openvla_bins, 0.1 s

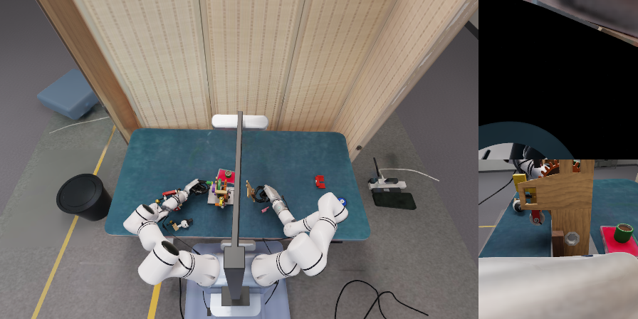R 80 196 1300, -96 9 28, 9 -82 56, 11, tips -22 99 115, -42 109 143, -35 73 84, -48 74 69, -61 80 56. L -161 162 1344, 97 -16 -19, 6 -61 79, 0, tips 21 96 104, 51 105 132, 44 73 82, 57 75 69, 70 80 55. Camera 1303, 1 -54 -84

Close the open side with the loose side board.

117 128 127 129 120 132 0 128 128 128 128 128 128 128 128 128 128 128 128 128 128 128 128 128 128 128 128 128 0 128 128 128 128 128 128 128 128 128 128 128 128 128 128 128
